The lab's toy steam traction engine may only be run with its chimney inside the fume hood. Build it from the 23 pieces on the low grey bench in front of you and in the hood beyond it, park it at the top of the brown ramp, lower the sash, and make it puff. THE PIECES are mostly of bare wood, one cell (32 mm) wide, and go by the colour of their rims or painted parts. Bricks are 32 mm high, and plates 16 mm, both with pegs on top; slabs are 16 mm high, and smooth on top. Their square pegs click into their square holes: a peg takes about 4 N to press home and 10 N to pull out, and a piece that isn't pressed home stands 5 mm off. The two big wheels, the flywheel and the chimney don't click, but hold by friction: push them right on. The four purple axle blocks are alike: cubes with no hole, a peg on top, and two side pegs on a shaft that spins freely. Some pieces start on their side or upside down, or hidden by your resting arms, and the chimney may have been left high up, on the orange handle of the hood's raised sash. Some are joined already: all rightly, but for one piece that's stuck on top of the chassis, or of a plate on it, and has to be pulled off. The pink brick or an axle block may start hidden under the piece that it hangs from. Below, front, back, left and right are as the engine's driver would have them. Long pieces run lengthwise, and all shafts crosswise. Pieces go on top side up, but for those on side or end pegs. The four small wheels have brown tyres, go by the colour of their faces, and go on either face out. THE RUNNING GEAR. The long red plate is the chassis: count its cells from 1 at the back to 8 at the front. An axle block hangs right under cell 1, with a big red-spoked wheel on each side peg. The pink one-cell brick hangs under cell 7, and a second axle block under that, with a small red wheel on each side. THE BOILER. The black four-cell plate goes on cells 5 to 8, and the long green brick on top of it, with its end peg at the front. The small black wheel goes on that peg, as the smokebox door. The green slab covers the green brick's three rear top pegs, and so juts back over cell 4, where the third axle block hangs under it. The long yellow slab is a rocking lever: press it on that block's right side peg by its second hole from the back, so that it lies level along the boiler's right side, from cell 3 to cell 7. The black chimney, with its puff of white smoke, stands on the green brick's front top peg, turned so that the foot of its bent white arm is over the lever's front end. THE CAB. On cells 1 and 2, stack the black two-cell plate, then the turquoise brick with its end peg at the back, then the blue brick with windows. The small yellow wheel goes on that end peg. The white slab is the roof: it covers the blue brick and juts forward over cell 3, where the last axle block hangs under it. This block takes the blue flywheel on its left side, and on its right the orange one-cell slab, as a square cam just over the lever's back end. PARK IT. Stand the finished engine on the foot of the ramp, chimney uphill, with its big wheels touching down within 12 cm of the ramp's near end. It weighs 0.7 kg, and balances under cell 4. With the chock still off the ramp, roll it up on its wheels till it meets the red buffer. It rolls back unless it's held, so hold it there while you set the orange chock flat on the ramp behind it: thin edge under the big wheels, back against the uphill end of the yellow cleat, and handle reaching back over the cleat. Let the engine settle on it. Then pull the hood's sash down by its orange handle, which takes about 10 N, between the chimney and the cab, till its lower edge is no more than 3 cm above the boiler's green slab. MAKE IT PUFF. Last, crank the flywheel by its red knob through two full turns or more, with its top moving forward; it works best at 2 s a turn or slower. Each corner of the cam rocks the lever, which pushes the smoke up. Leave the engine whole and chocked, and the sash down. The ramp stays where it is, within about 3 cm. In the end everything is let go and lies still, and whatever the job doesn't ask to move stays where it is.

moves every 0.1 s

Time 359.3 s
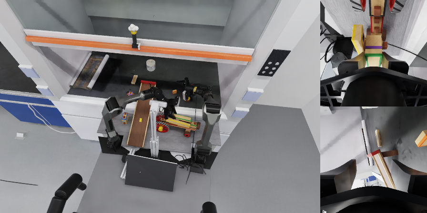C554 R535744472420526554516596476053 L528747405554582481522508597031

L506499504504499496490
L505501503504499497490
L504499503504499497490
L504497503504499497490
